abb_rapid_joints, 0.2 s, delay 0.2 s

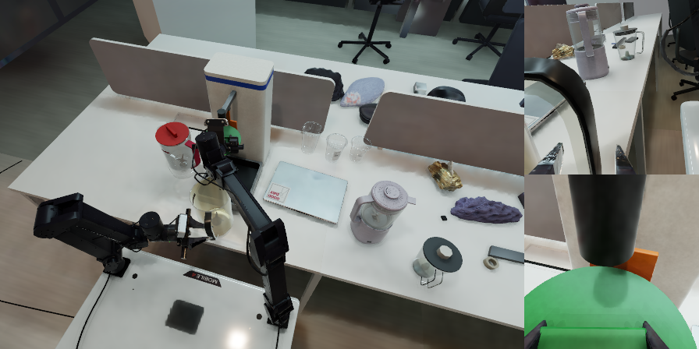R joints 46 105 104 -19 32 10, 439 32 328, 91 24 -33, 25 -97 0, 64. L joints -57 75 10 65 16 11, 153 -13 165, 29 -96 -1, -95 -29 -15, 35. Camera -210 -290 1056, 58 15 -80, 27 -96 1
T_ROB_R: MoveAbsJ [46.4,105.4,103.6,-18.7,31.7,9.9], vmax, fine, tool0;
T_ROB_R: g_MoveTo 64.2;
T_ROB_L: MoveAbsJ [-57.3,75.4,10.3,65.2,16.4,10.9], vmax, fine, tool0;
T_ROB_L: g_MoveTo 35.5;

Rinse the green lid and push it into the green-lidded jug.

T_ROB_R: MoveAbsJ [45.0,107.5,107.1,-17.9,30.9,9.1], vmax, fine, tool0;
T_ROB_R: g_MoveTo 22.9;
T_ROB_L: g_MoveTo 36.1;
